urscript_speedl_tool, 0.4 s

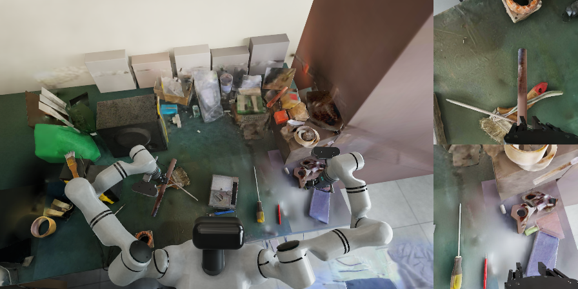R 422 1055 413, 0 99 13, 100 0 0, 35. L -236 1126 462, 3 99 12, -96 0 28, 18. Camera 1243, 1 86 51, 100 -1 0

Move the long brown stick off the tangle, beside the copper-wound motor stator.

speedl(in_tool([0.000, 0.000, 0.000, 0.00, 0.00, 0.00]), a=5) # right
rq_move(112) # right
speedl(in_tool([0.017, 0.003, 0.024, 0.01, 0.02, 0.01]), a=5) # left
rq_move(85) # left
